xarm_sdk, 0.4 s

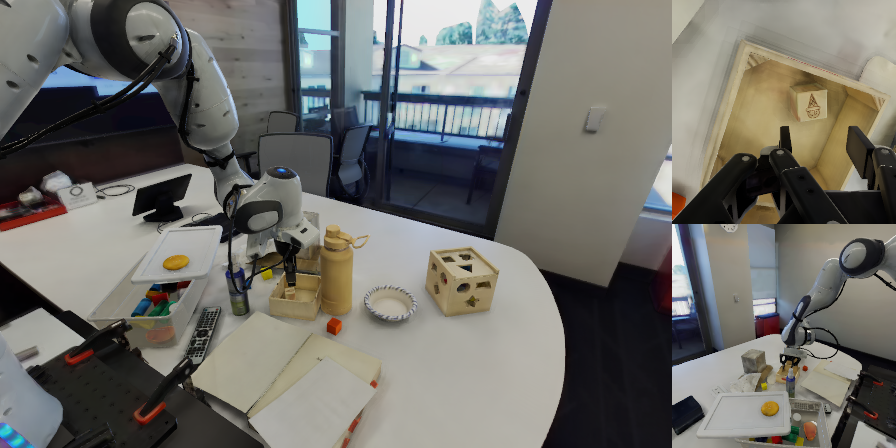R 611 -28 92, 15 13 -98, 77 60 20, 46. Camera -8 -532 643, 78 45 -44, 49 -87 -1
arm.set_servo_cartesian([611.3, -28.1, 91.9, 168.6, -0.5, 128.1])
arm.set_gripper_position(447)

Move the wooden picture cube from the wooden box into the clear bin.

arm.set_servo_cartesian([613.0, -29.3, 89.8, 167.9, 0.2, 128.0])
arm.set_gripper_position(449)
